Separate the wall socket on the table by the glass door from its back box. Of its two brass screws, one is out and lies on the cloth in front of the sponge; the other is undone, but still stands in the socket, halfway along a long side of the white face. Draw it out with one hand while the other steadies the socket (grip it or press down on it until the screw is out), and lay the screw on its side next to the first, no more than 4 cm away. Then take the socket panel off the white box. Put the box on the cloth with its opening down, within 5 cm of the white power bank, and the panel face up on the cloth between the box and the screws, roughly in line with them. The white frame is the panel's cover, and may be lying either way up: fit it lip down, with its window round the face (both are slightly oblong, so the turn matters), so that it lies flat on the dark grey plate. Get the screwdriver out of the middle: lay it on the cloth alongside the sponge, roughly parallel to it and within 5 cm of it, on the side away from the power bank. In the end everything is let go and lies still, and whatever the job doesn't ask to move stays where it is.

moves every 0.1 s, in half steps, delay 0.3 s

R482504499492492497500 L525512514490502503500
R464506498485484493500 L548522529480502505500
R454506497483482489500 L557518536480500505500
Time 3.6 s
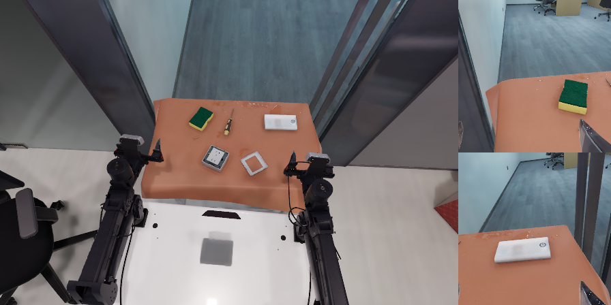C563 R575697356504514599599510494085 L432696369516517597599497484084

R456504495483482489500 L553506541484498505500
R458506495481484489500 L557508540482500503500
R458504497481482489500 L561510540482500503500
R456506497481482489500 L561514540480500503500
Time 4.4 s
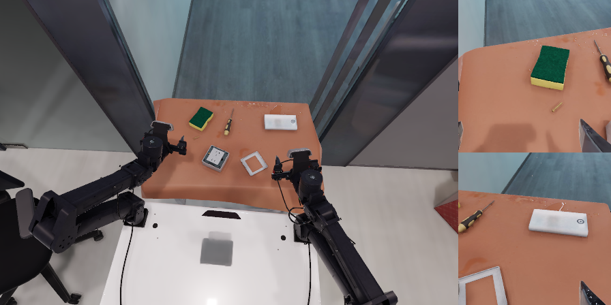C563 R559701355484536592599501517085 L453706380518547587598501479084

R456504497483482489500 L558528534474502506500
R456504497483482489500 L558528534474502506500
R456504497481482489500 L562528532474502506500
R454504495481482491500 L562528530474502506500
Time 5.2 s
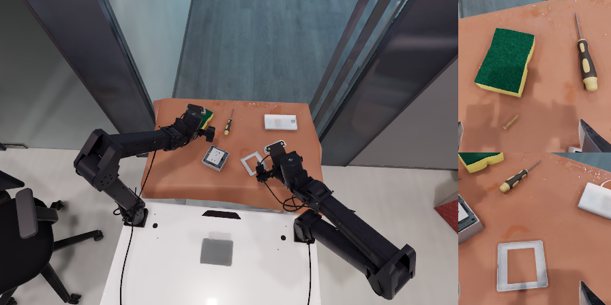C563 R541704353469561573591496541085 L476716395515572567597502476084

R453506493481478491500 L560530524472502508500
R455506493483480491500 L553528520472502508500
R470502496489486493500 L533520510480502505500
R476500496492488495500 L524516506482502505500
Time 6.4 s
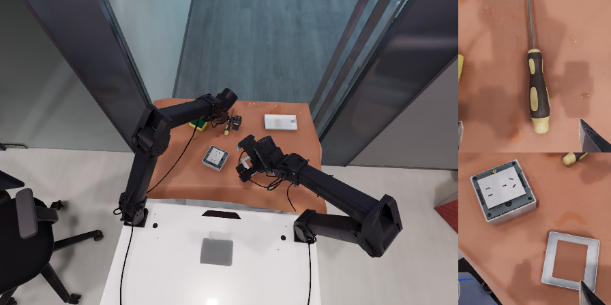C563 R523707352462581545576499565085 L501728409511592537596500471084

R490498499498494498500 L512504501492500503500
R494498498 L506502496
R496498498 L500500494
R498496498 L500496494
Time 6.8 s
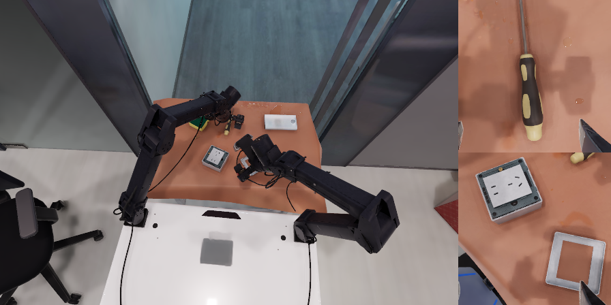C563 R521708351462582542575500567085 L503729410510593534596500471084

R498496498 L500496496
R498496498 L500496496
R498496498 L500496496
L500498498
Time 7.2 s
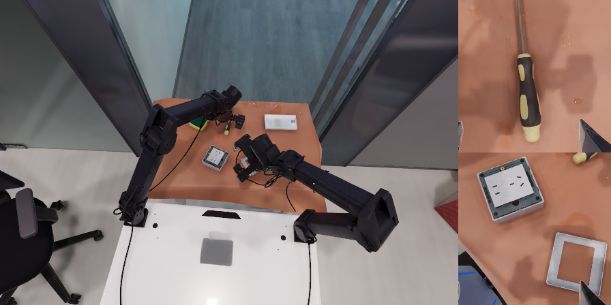C563 R521708351462583542574500567085 L503729410509594533596501471084

hold
hold
hold
hold
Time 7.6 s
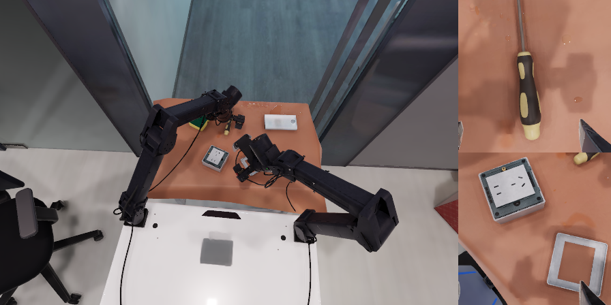C563 R521708351462583542574500568085 L503729409509594532596501471084

hold
L507520508500496500466
L509540515500492500466
L509550519500490500478
L507542518502490500500
L505522516504492500500
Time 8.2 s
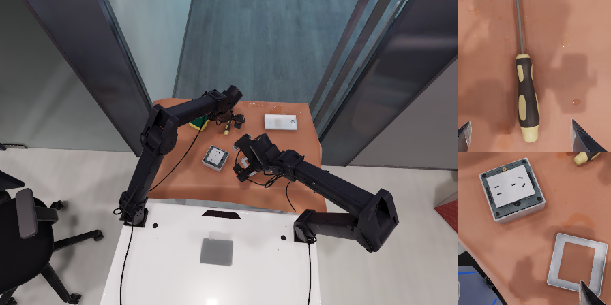C563 R521707351462582542574500568085 L504732410509594532596500473054

L503518512
L501520508
L500522506
L498520504
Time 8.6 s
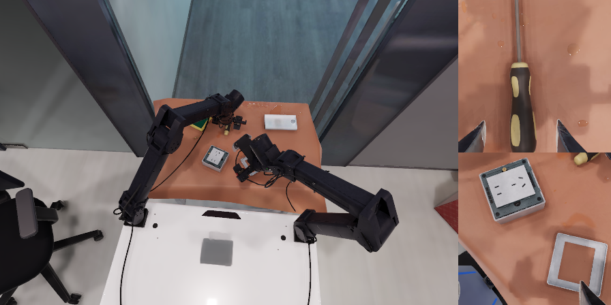C563 R521707351462582542574500568085 L505738412508594532597500477050

L498522502
L498522504
L496522504
L496516502
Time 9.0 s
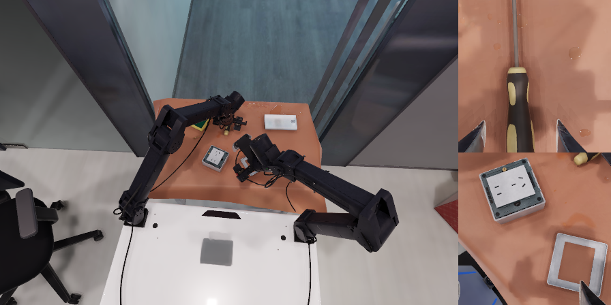C563 R521707351462582542574500568085 L506741413508594533597500477050

L496510502
L496506502
L496506502
L496506502
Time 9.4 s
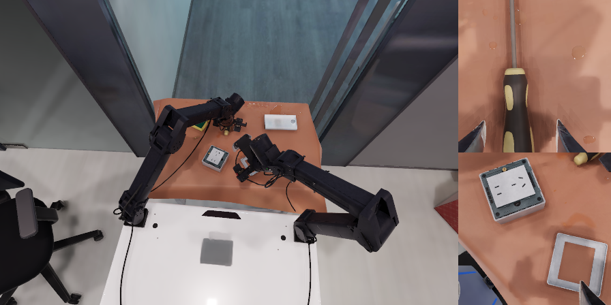C563 R521707351462582542574500568085 L506743413508594533597500477050

L496506502
L498504502
L498502502
hold
hold
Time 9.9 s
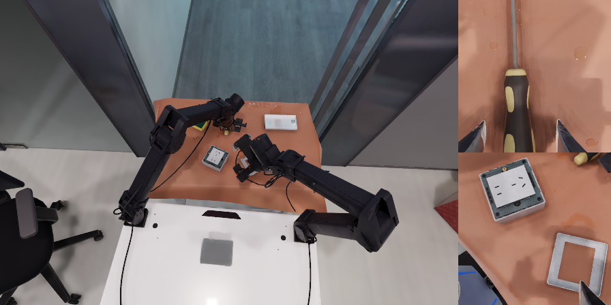C563 R521707351462582542574500568085 L506743413507594533597500477050

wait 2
L500498500500500500492
L500498500500500500492
L500500500500500500484
L500500500500500500484
L500498500500500500484
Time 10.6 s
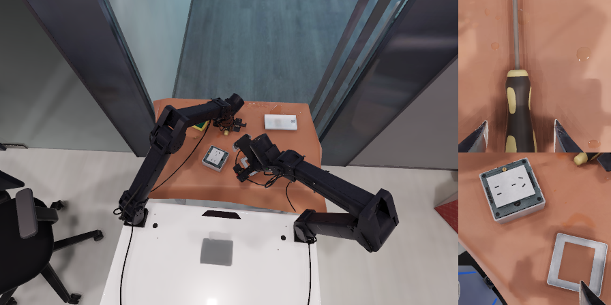C563 R521707351462582542574500568085 L505744413507594533597501477043

L500500500500500500484
L500500500500500500484
L500500498500500500486
L500500500500500500492
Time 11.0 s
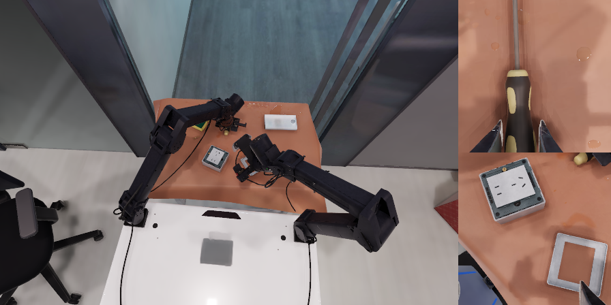C563 R521707351462582542574500568085 L505744413507594533597501477022

L500500500500500500492
L498454498500500500492
L494408498
L468408508500506500490
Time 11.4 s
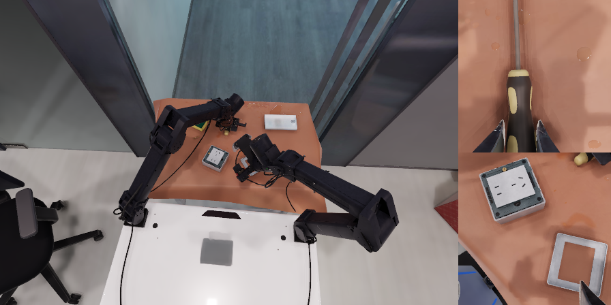C563 R521707351462582542574500568085 L505744413507594533597501477022

L443438518502510498490
L427474517498512500490
L425488519500514500490
L433486520502516498490
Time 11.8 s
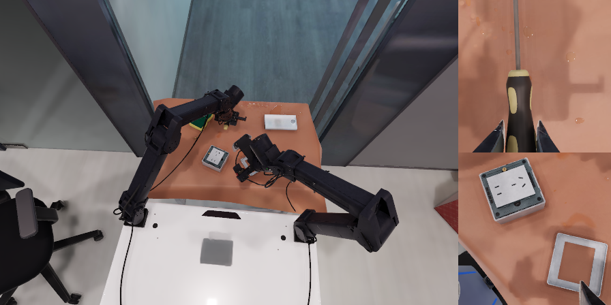C563 R521707351462582542574500568085 L501730414508594533597500475022

L435490520502518498490
L459492515502512498490
L459492515504512498490
L449490515504514496490
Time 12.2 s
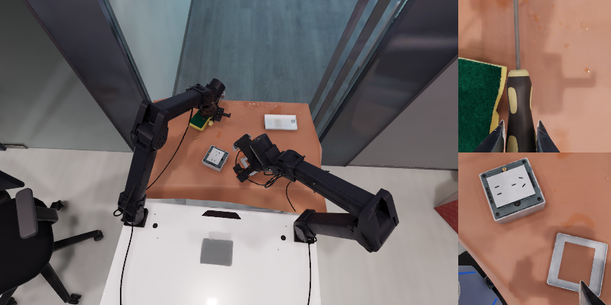C563 R521707351462582542574500568085 L485730417509595531595502468022

L435490518502516496490
L451490519502512498490
L457492515502514498490
L453494513502516498490
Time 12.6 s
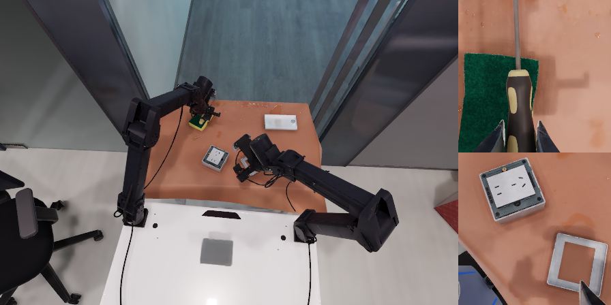C563 R521707351462582542574500568085 L477730419511595531593501463022

L435494518502516496490
L451492517502510498490
L469512512502512498490
L478526507502512498490
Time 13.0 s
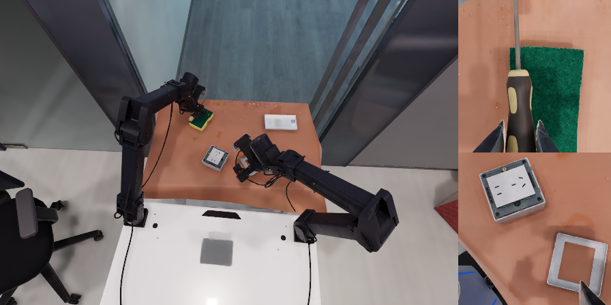C563 R521707351462582542574500568085 L463730423513595529590501457022

L475536510502510496490
L478526507502506498490
L496524506502506496490
L508524503
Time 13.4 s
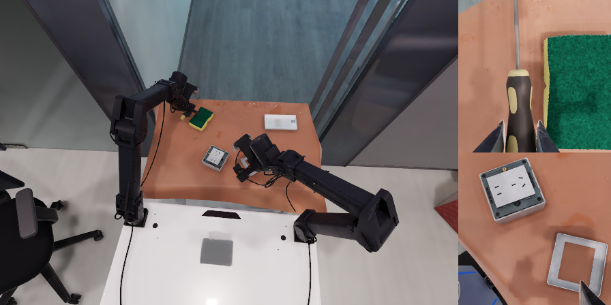C563 R521707351462582542574500568085 L456734425514595529588501452022

L508528501
L506524500
L508518501
L508516501
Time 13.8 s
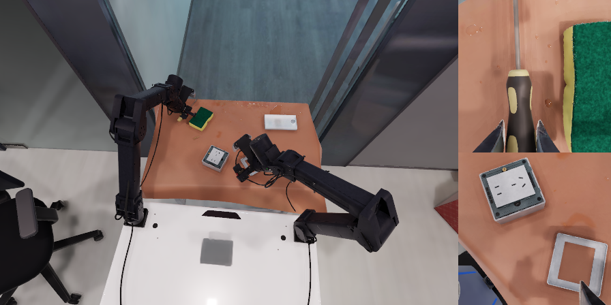C563 R521707351462582542574500568085 L454739425515594529587501451022

L506516502
L506516500
L506514500
L506508502
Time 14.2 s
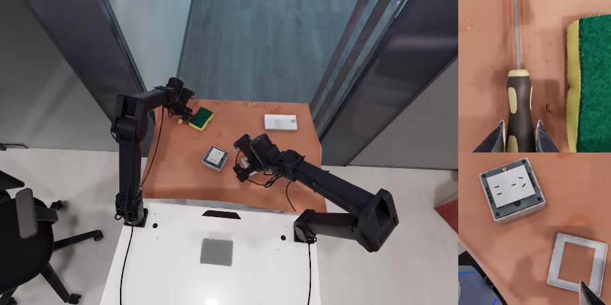C563 R521707351462582542574500568085 L454742426515594530587501451022

L506504502
L506502498
L506502498
L506502498
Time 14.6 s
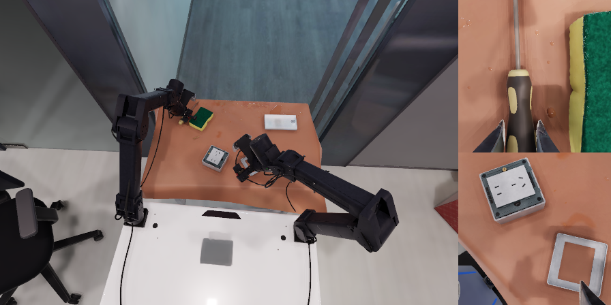C563 R521707351462582542574500568085 L454744426515594530587501451022

L506502498
L504502498
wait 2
R500500500500500500460 L502502500500500500514
R500500500500500500460 L502502500500500500508
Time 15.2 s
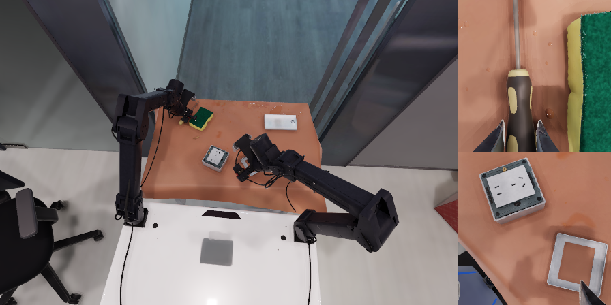C563 R521707351462582542574500568085 L455744426516594530587501451022

R500500500500500500460 L502500500500500500505
R500500500500500500460
R500500500500500500461
R500500500500500500477
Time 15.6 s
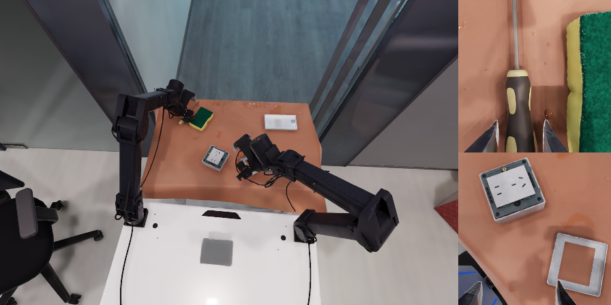C563 R521707351462582542574500568040 L455744426517594530587500451030

hold
hold
hold
hold
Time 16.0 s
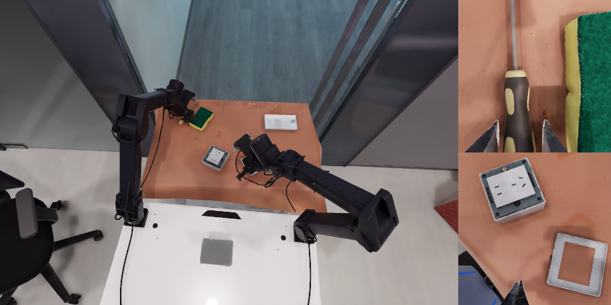C563 R521707351462582542574500568000 L455744426517594530587500450030

L500470496500502500500
L501440492500504498500
L504416494502506496500
L506438500504506496500
L511464479503518492500
L517476461503530486500
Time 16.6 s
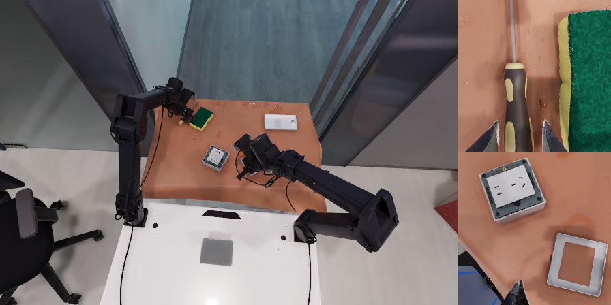C563 R521707351462582542574500568000 L456736425518594529586499449030

L527478456507540480500
L530482462511542477500
L527490460511542477500
L529490460511542477500
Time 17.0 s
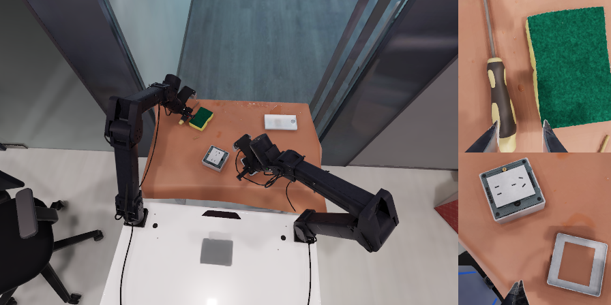C563 R521707351462582542574500568000 L459731418529592526577494437030

L529488460513542477500
L529488460513542477500
L529488460511542477500
L529490458511542477500
